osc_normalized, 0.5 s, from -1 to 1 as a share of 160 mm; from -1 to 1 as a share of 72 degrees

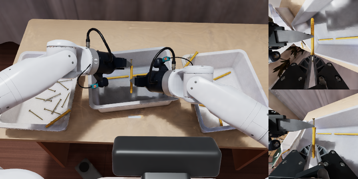R 446 41 131, 41 70 -58, 40 -71 -58, 7. L 494 54 167, 40 -71 -58, 40 70 -58, 3. Camera -10 32 835, 51 1 -86, 1 -100 0

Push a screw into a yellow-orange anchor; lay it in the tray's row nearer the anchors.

[-0.001, 0.003, 0.002, 0.000, 0.000, 0.000, 1.00, 0.000, 0.000, 0.000, 0.000, 0.002, 0.000, 0.60]
